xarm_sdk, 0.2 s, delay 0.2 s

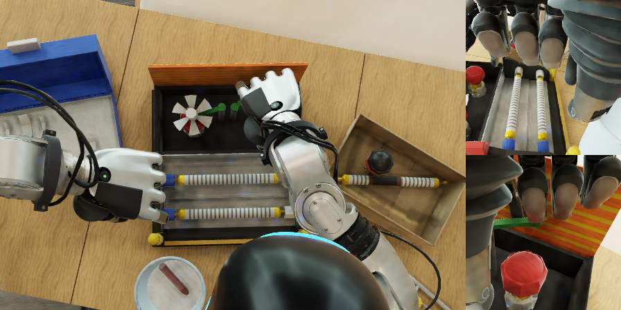R 329 -3 115, -8 -5 -100, -89 -44 9, 68, tips -18 -66 138, -19 -151 138, 0 -89 87, 13 -92 84, 29 -94 79. L 167 122 198, -26 -5 -97, 19 -98 1, 23, tips -7 86 142, -9 121 144, 3 86 87, 16 91 87, 32 92 84. Camera 149 27 879, 16 0 -99, 18 -98 3
right.set_servo_cartesian([329.2, -3.4, 114.8, 174.7, -0.4, -63.8])
right.set_gripper_position(668)
right.move_thumb(-17.8, -66.3, 138.4)
right.move_index(-19.3, -151.2, 138.2)
right.move_middle(-0.1, -88.7, 86.9)
right.move_ring(13.2, -91.7, 84.0)
right.move_little(29.4, -94.1, 78.9)
left.set_servo_cartesian([167.0, 121.5, 197.8, 179.7, 15.1, 10.9])
left.set_gripper_position(221)
left.move_thumb(-7.4, 86.0, 142.0)
left.move_index(-8.6, 121.1, 144.4)
left.move_middle(3.3, 85.7, 87.4)
left.move_ring(16.4, 91.0, 87.2)
left.move_little(32.0, 91.9, 84.0)

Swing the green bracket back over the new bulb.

right.set_servo_cartesian([314.9, -17.6, 112.9, 174.2, 0.1, -63.7])
right.set_gripper_position(697)
right.move_thumb(-17.6, -66.8, 138.4)
right.move_index(-19.1, -150.5, 138.4)
right.move_middle(-0.1, -88.7, 86.7)
left.set_servo_cartesian([167.0, 121.8, 197.8, 179.6, 15.2, 10.9])
left.set_gripper_position(199)
left.move_thumb(-7.2, 86.6, 141.8)
left.move_index(-8.7, 121.6, 144.5)
